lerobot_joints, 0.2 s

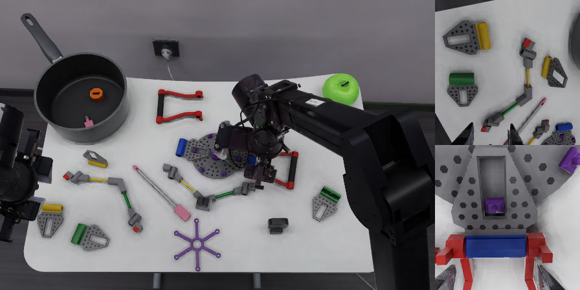R joints 28 127 86 -48 2 -50, 361 -122 22, -1 -2 -100, 97 -23 0, 60. L joints -7 71 51 -55 0 -86, 250 270 160, 21 -5 -98, 96 -19 21, 24. Camera 19 -13 841, 42 -2 -91, 0 -100 2
{"right_j1.pos": 27.9, "right_j2.pos": 127.2, "right_j3.pos": 85.8, "right_j4.pos": -47.6, "right_j5.pos": 1.8, "right_j6.pos": -49.5, "right_grip.pos": 68, "left_j1.pos": -7.5, "left_j2.pos": 71.0, "left_j3.pos": 51.5, "left_j4.pos": -55.0, "left_j5.pos": 0.0, "left_j6.pos": -86.3, "left_grip.pos": 27}

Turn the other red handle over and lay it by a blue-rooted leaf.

{"right_j1.pos": 27.3, "right_j2.pos": 124.3, "right_j3.pos": 87.5, "right_j4.pos": -49.1, "right_j5.pos": -0.8, "right_j6.pos": -47.1, "right_grip.pos": 68, "left_j1.pos": -8.5, "left_j2.pos": 74.9, "left_j3.pos": 56.8, "left_j4.pos": -56.7, "left_j5.pos": 0.8, "left_j6.pos": -77.4, "left_grip.pos": 29}
